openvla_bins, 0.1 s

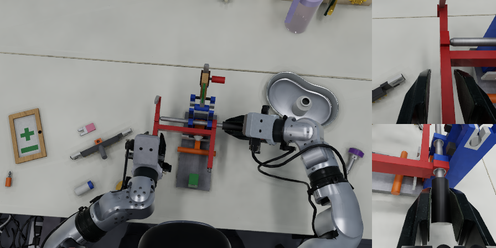R 96 5 886, -86 -8 50, 12 -99 5, 18. L -70 27 888, 10 -71 70, 99 11 -2, 27. Camera 925, 0 -29 -96

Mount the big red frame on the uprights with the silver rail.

126 128 128 128 128 128 49 128 128 128 128 128 128 84
